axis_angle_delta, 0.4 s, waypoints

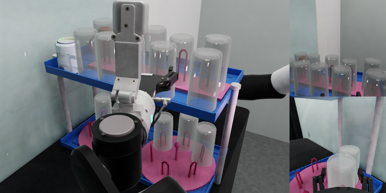R 656 -117 137, 65 76 1, 76 -65 -1, 71. L 399 160 420, 34 -94 0, -94 -34 0, 71. Camera 165 589 631, 44 -75 -49, -86 -50 0

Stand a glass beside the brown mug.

right position: 0.4 0.5 0.0; rotation: -0.43 -0.88 -0.19 0.2; gripper: 7.1
left position: -0.1 1.5 0.1; rotation: 0.36 -0.33 0.87 0.2; gripper: 7.1
